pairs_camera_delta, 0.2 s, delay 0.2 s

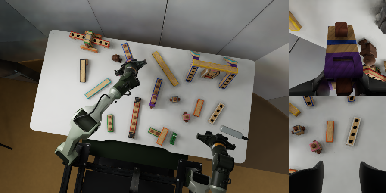R 308 166 1044, 12 -32 94, 95 31 -2, 46. L -72 -173 1200, -2 -49 87, -92 35 18, 31. Camera 1295, 0 -11 -99

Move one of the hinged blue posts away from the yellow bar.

R: position x=+0 y=+0 z=+0 rotation rx=+0.0 ry=-0.1 rz=+0.0 grip=+1 | L: position x=-54 y=-4 z=-20 rotation rx=+0.5 ry=+3.9 rz=-13.7 grip=-31
